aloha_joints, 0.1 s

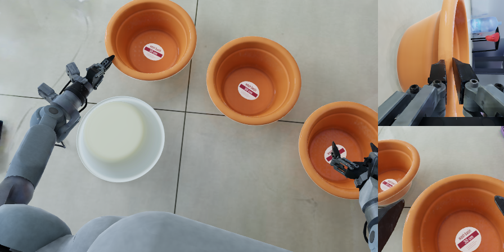R joints -94 58 40 106 26 -19 -17, 430 -323 246, 80 24 -55, 27 -96 -2, 101. L joints 65 -58 -24 -50 -99 22 32, 511 416 119, 93 -24 -29, 25 -21 95, 9. Camera 114 31 1196, 23 7 -97, 30 -95 0
[1.140, -1.017, -0.428, -0.877, -1.734, 0.390, 0.552, 0.09, -1.632, 1.020, 0.704, 1.857, 0.457, -0.340, -0.295, 1.00]

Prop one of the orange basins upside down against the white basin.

[1.147, -1.016, -0.431, -0.892, -1.740, 0.390, 0.538, 0.00, -1.632, 1.020, 0.704, 1.857, 0.457, -0.340, -0.295, 1.00]
